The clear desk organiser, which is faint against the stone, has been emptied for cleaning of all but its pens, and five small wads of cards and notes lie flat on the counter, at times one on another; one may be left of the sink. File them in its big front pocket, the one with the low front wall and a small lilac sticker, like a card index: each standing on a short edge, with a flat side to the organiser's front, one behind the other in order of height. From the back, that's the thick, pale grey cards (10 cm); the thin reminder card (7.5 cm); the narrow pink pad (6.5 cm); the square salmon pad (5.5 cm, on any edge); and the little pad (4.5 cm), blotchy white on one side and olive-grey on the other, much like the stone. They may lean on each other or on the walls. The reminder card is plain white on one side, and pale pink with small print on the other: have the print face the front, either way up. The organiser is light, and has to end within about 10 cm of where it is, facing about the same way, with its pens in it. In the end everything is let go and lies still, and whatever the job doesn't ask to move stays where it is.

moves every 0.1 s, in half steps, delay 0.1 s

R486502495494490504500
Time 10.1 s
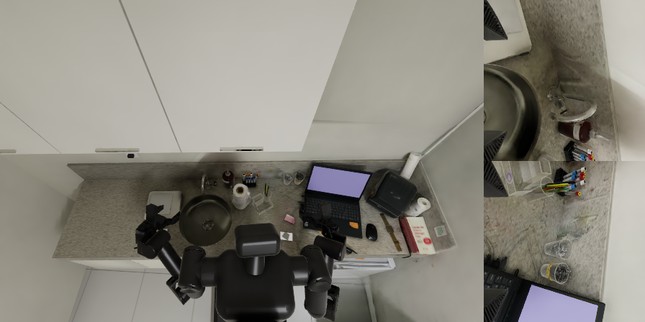C557 R595810371479560577597502525103e586796250 L404812372533559574592496462103e441802272

R471506488488480507500
R448514477473462512500
R426522465461446516500
R421536457452442509460
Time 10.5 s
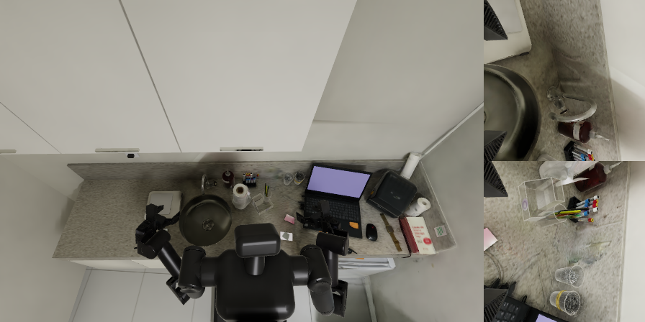C557 R583813365455569556586518547103e601792258 L404812372533559574592496462103e441802272

R419552449446442501460
R430568444449452487460
R449580447459456479465
R468550466475476482481
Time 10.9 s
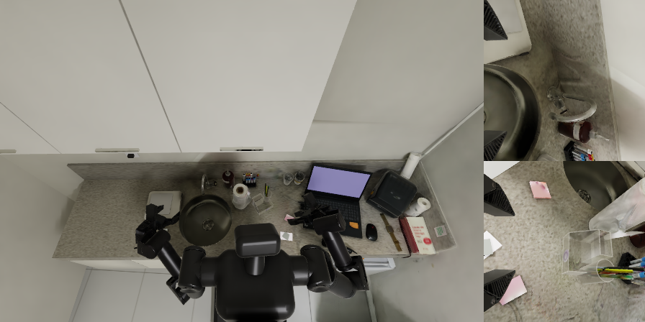C557 R571825355446582516570533564063e620783273 L404812372533559574592496462103e441802272

R488560467484484465490e580392595
R491588454485482445500e573376636
R508612439489478423500e554382657
R525624426496474406500e520410663
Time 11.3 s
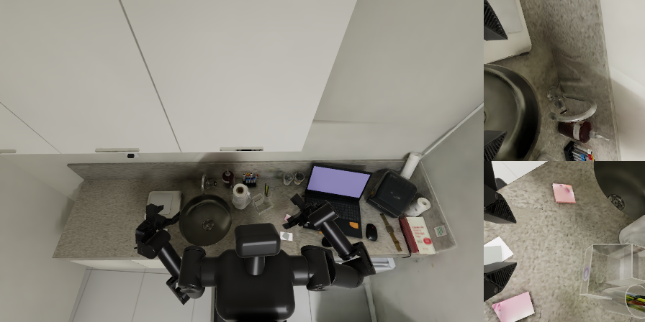C557 R565835351454589502565532569049e626776284 L404812372533559574592496462103e441802272

R541612425502476408500e507426644
R558596428506478411500e496444625
R562568442505482426500e496454598
R563542458504488440500e497462574
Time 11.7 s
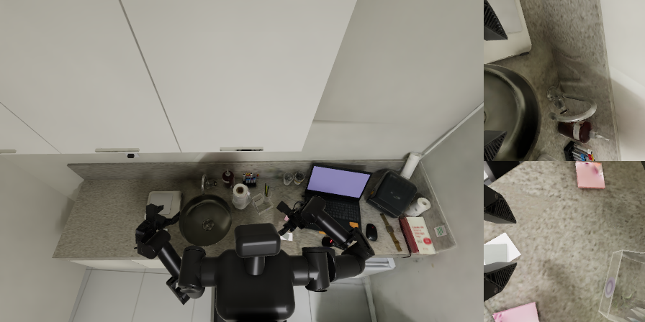C557 R563850344480598499565514575049e628770298 L404812372533559574592496462103e441802272

R557522474503492458500e497470552
R542508491502494474500e500480530
R516502501501498492500
R502498504
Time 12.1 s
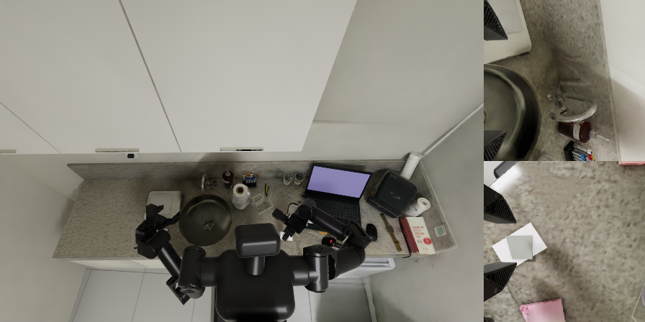C557 R570853340499600500564501577049e627766305 L404812372533559574592496462103e441802272

hold
hold
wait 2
R498504502
R498506502
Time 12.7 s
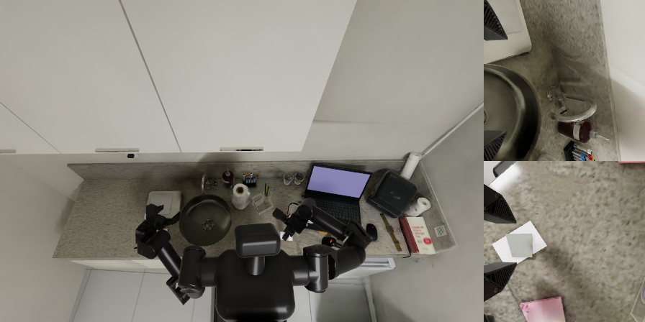C557 R570853341499600501564500577049e627766305 L404812372533559574592496462103e441802272

R498516504
R498524506e501486516
R496530502e501484518
R504532504
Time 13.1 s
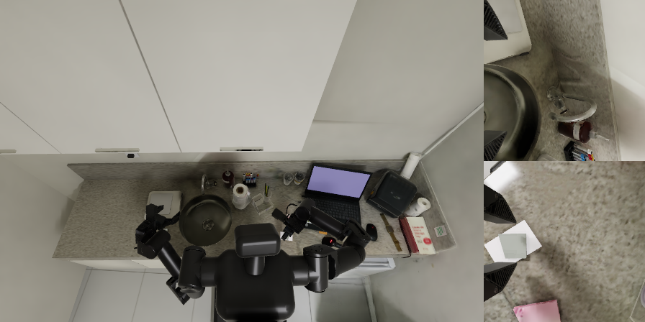C557 R569857342498600501564501577049e627766306 L404812372533559574592496462103e441802272

R504530502
R500528498
R500520496e499488514
R498514496e501482518
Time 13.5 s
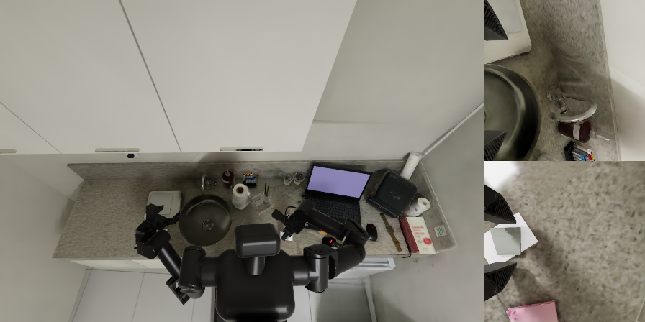C557 R569862342498600501564500577049e627765307 L404812372533559574592496462103e441802272

R504504502
R504500504
R502500502500500498472
R500500502500500498472
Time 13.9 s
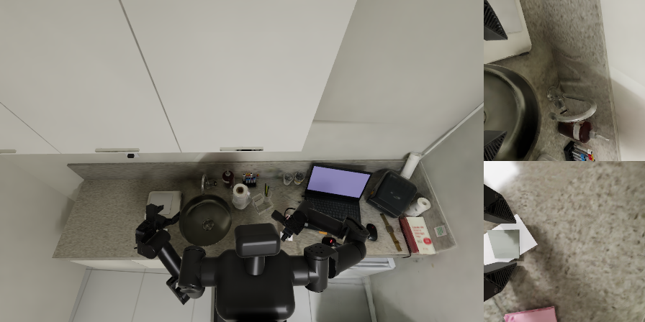C557 R570863342499600501564500577043e627763309 L404812372533559574592496462103e441802272

R500500500500498500479e503486510
R500500500500500500485e503486510
R502500500500500498485
R500500502500500500486
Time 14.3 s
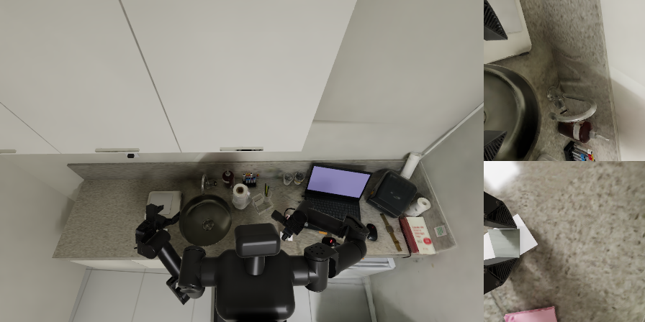C557 R570863342499600501563500577037e627762310 L404812372533559574592496462103e441802272

hold
hold
hold
hold
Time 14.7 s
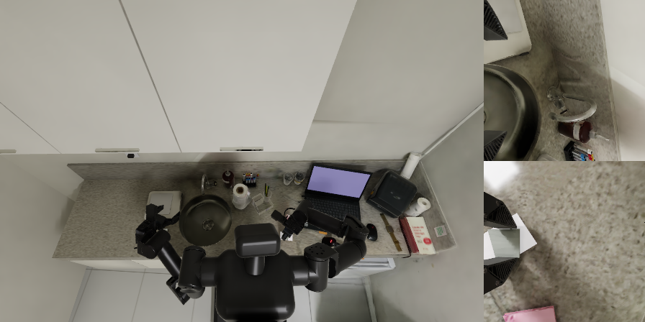C557 R570863342499600501563500577036e627762310 L404812372533559574592496462103e441802272

hold
hold
R500496500
R500492500
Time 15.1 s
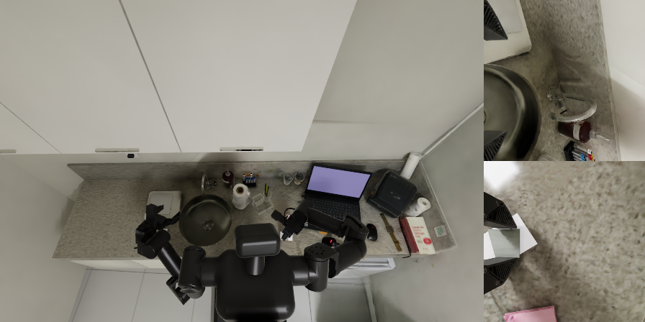C557 R570863342499600501563500577036e627761310 L404812372533559574592496462103e441802272

R498480504
R498472506
R484476527
R471482544e477492544
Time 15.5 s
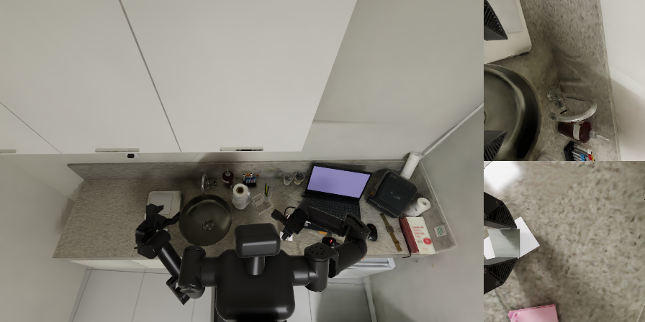C557 R569859343499600500563501577036e626760313 L404812372533559574592496462103e441802272

R454490565e458496563
R451496577
R465500550
R485504519
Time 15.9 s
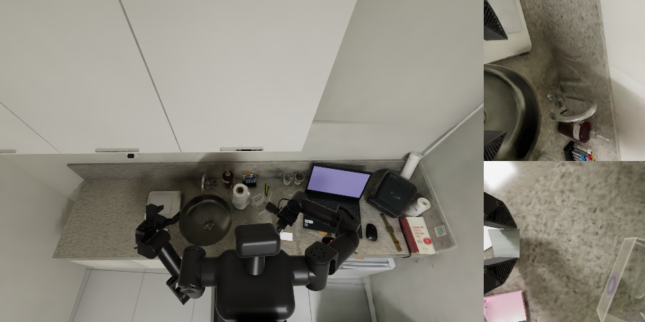C557 R561858353499600501563500577036e620760321 L404812372533559574592496462103e441802272

R496514506e495488514
R493520508e491488519
R495522512
R495522512
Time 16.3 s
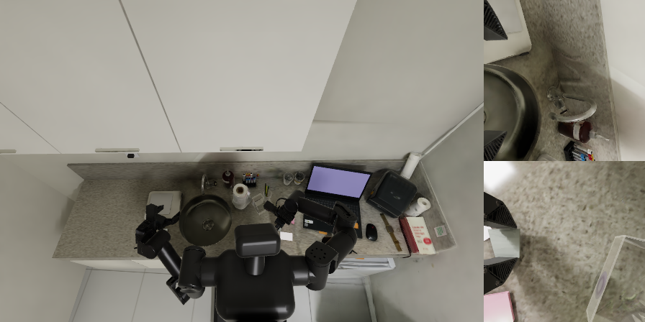C557 R559861355499600501563500577036e618760324 L404812372533559574592496462103e441802272

R494516506
R494510502
R496506500
R498504498e498492506
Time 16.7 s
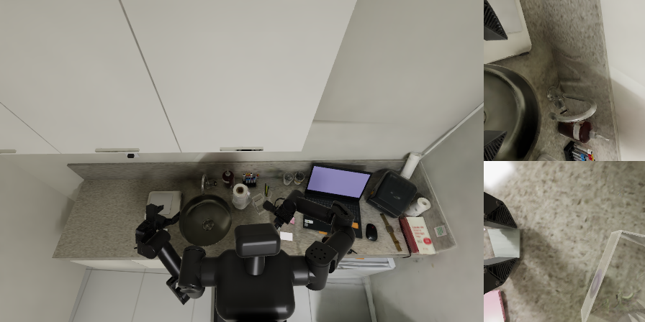C557 R559864357499600501563500577036e616760325 L404812372533559574592496462103e441802272

R498504498e498492506
hold
hold
hold
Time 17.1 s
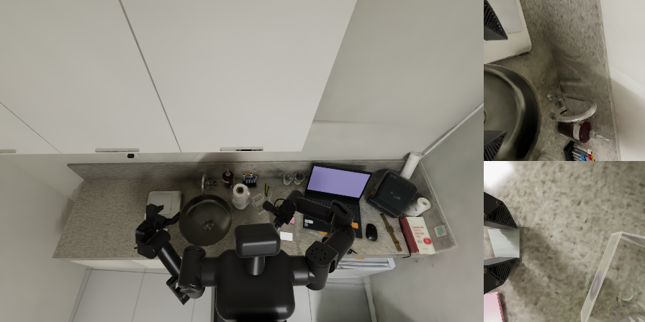C557 R558864357499600501563500577036e616760326 L404812372533559574592496462103e441802272

R500500500500500500524
R500500500500500500524
R500500500500500500520
R500500500500500500508
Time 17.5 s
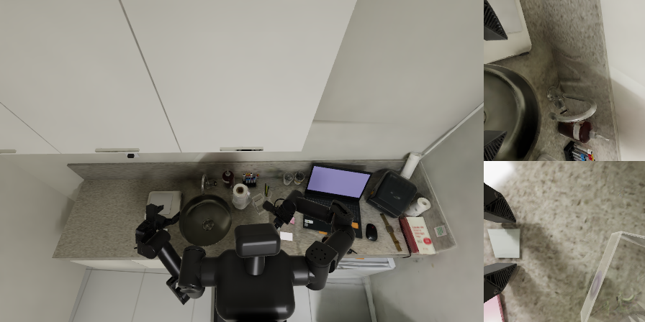C557 R558864357499600501563500577057e616759326 L404812372533559574592496462103e441802272

R500490498
R500478498
R506460500502496500500e512468507
R510450499502492500500e518460507
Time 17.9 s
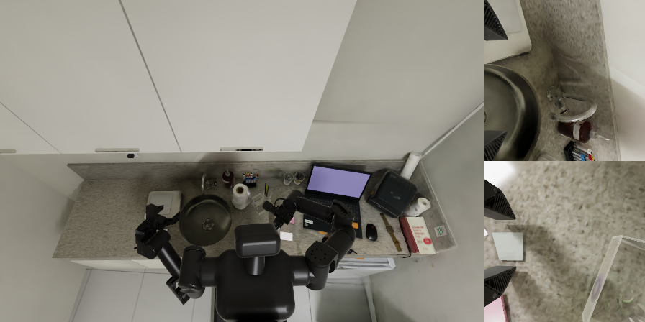C557 R558862356499600500563501578058e617758326 L404812372533559574592496462103e441802272

R535462480502472498500
R553478457500456496500
R570488432498444494500
R576492427498436496500
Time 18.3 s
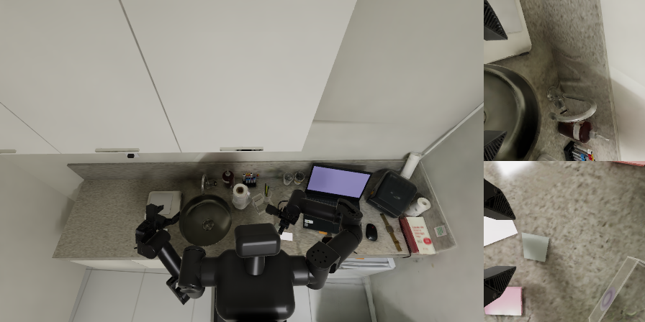C557 R567856349501600500539499592058e624750322 L404812372533559574592496462103e441802272

R558494438498452496500
R539494451498470498500
R517496479500486500500
R508498494
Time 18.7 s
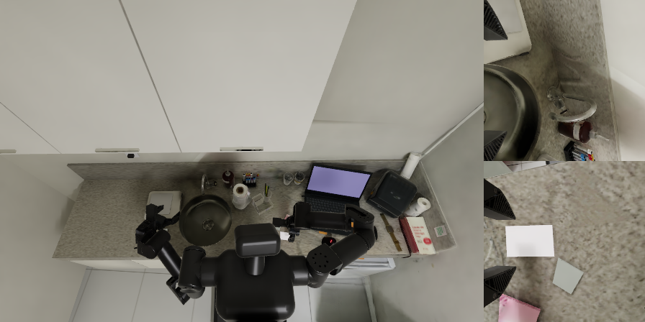C557 R576855340502600500516500599058e631743316 L404812372533559574592496462103e441802272

hold
hold
hold
R500502500 L491512491494498502500
R500506500 L481522483486494505500
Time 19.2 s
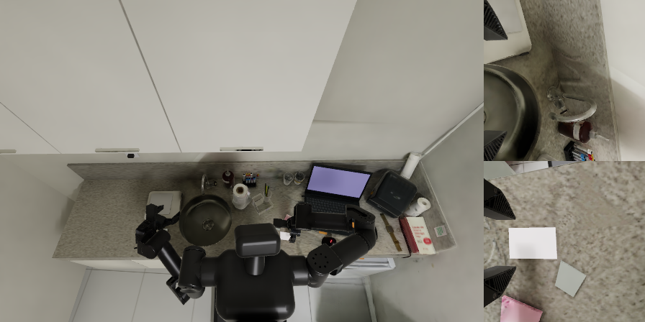C557 R576855340502600500515500599058e631742316 L403812371533559574593496462103e439802271

R502516500 L457552461469488510500e441478456
R502524500 L440572444457486515500e414466445
R502532496 L423594423443484520464
R500538496 L417606415437480520464
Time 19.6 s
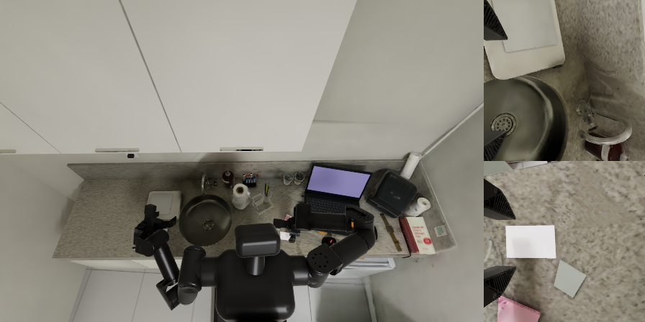C557 R576859341502600500515499599058e631744316 L391825361518580557597495475100e426797266

R502536496 L417606415435482518469
R502532496 L415604415435482516484e395436517
R502522496 L419594423439484514500e408440536
R500514496 L423584429445486511500
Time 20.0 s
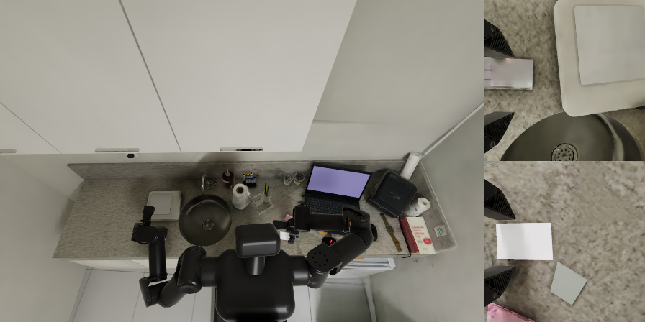C557 R576864341502600500515500599058e630746317 L377844346505597523599497490068e411788266

R500508498 L445556453462490506500
R500504500 L464532474476494503500
R500502498500498500474 L483512491490498503500
R500502498500498500474 L496502498
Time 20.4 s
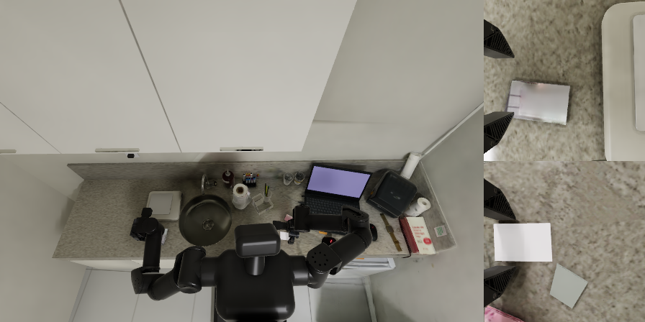C557 R576865341502600500515499599054e629747317 L367854337500600499600500496068e403783273

R500502498498500500480 L500500502
R502500500500500500486
R502498500500500500486
R500498498500500500486
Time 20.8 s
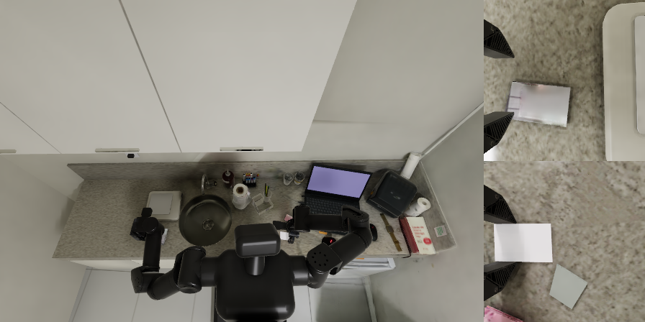C557 R576865340502600500514500599048e629747317 L367854337500600499600500496068e403783274

hold
hold
R500494500 L502500502
R500490500 L506500504500502500500
R496478504 L516504507500508500500
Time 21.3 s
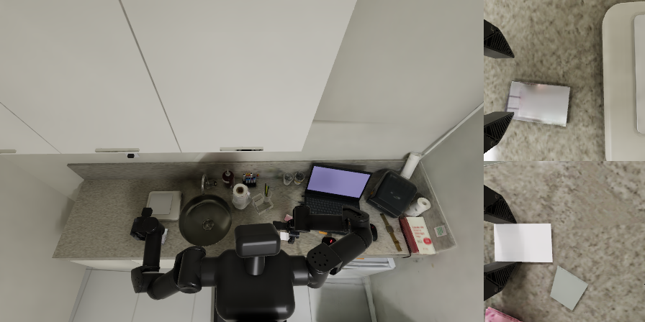C557 R576864340502600500514500599048e629746318 L368855337500600499600500496068e403783274

R492470504 L523508511500512500500
R463474516500504500490 L527518510500512500500
R437482524500508500490 L527526510500512500500
R396490539502508502490 L523530509500510498500
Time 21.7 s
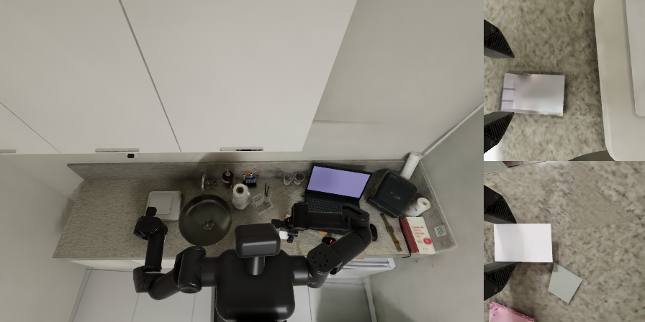C557 R572860341503600499517501599048e627747320 L371857339499600499599501489068e404784274

R374498542502512502490 L514532505
R353500547500514502490 L506530502
R349500546500514502490 L506526502
R347498546500514502490 L504516502
